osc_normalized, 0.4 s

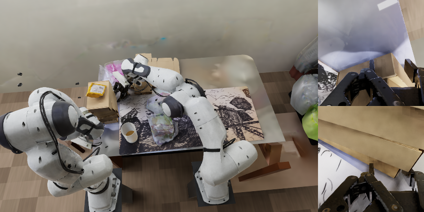R 537 244 23, -46 63 -62, 80 59 1, 50. L 359 347 29, 48 -23 -85, 43 91 0, 53. Camera -137 -19 1165, 46 -2 -89, -8 -100 -2

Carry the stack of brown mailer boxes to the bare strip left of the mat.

[0.080, -0.054, -0.004, -0.007, 0.001, 0.007, 0.18, -0.077, 0.043, -0.022, -0.002, 0.005, 0.014, 0.09]
